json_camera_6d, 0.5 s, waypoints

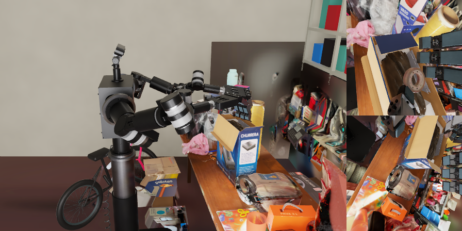R 253 23 1558, 2 91 42, -100 -1 7, 114, tips -112 -40 144, -161 -173 131, -136 -196 131, -109 -214 123. L 385 -10 1835, -14 86 49, 79 -21 58, 36, tips -108 64 132, -111 115 128, -78 124 130, -57 144 123. Base. Camera 1027, 0 -94 -34
{"right": {"position": [0.253, 0.023, 1.558], "rotation": [-0.068, 0.419, -0.906, -0.997, -0.013, 0.070], "gripper": 0.114, "thumb": [-0.112, -0.040, 0.144], "index": [-0.161, -0.173, 0.131], "middle": [-0.136, -0.196, 0.131], "ring": [-0.109, -0.214, 0.123]}, "left": {"position": [0.385, -0.010, 1.835], "rotation": [-0.601, -0.470, 0.646, 0.787, -0.207, 0.581], "gripper": 0.036, "thumb": [-0.108, 0.064, 0.132], "index": [-0.111, 0.115, 0.128], "middle": [-0.078, 0.124, 0.130], "ring": [-0.057, 0.144, 0.123]}, "base": [0.000, 0.000, 0.000]}

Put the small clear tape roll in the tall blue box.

{"right": {"position": [0.253, 0.024, 1.558], "rotation": [-0.071, 0.419, -0.905, -0.997, -0.012, 0.072], "gripper": 0.114, "thumb": [-0.112, -0.040, 0.144], "index": [-0.161, -0.173, 0.131], "middle": [-0.136, -0.196, 0.131], "ring": [-0.110, -0.215, 0.123]}, "left": {"position": [0.390, 0.041, 1.849], "rotation": [-0.596, -0.478, 0.645, 0.790, -0.203, 0.579], "gripper": 0.035, "thumb": [-0.109, 0.064, 0.132], "index": [-0.112, 0.116, 0.128], "middle": [-0.078, 0.123, 0.130], "ring": [-0.057, 0.144, 0.123]}, "base": [0.000, 0.000, -0.001]}
